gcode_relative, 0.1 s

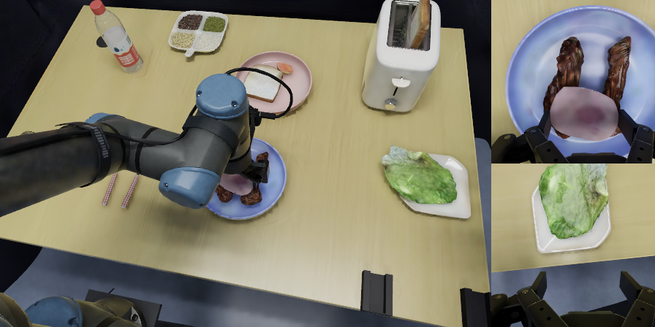R 441 -380 105, 2 20 -98, 99 -10 0, 87. L 359 148 46, 0 5 -100, 0 -100 -5, 81. Camera 64 0 750, 43 17 -89, 19 -98 -9

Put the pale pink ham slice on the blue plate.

T1 G91 G1 X0.3 Y-0.3 Z0.2 A0.0 B0.0 C0.0 S87.4
T2 G91 G1 X0.0 Y0.3 Z-0.9 A0.0 B0.0 C0.0 S72.6
